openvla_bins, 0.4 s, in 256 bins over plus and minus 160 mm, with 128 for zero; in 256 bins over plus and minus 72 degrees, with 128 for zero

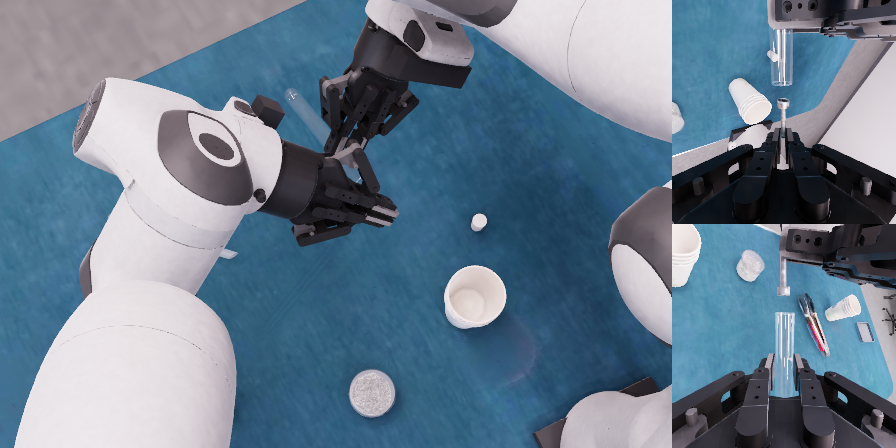R 11 -91 976, -39 78 49, -80 -1 -60, 19. L 46 -14 902, 79 24 57, 52 -76 -39, 5. Camera 1112, 0 -28 -96

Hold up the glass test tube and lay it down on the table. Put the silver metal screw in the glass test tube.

128 128 128 128 128 128 0 122 122 134 128 128 128 0
